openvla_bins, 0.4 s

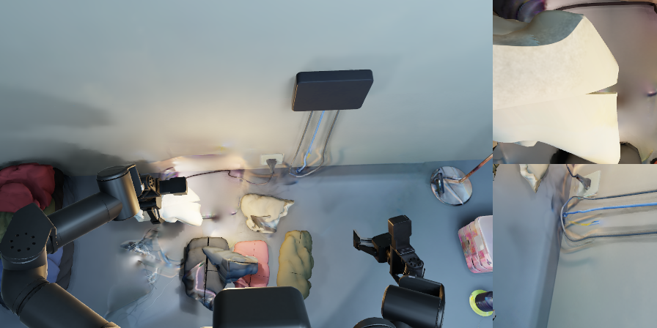R 350 170 1136, -21 -46 86, 96 -24 11, 107. L -266 127 1272, 15 35 92, 9 93 -36, 98. Camera 1328, 0 -41 -91

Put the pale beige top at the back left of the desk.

128 128 128 128 128 128 255 97 121 146 128 131 130 144
